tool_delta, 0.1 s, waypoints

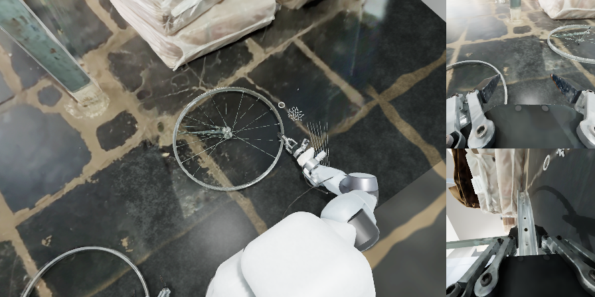R 295 1358 537, -62 15 77, 17 98 -5, 30. L -284 1158 -137, -32 58 75, 91 -2 40, 101. Camera 1453, 0 95 32, 100 0 0

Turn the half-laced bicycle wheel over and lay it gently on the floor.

R495503501499499500470 L500501500
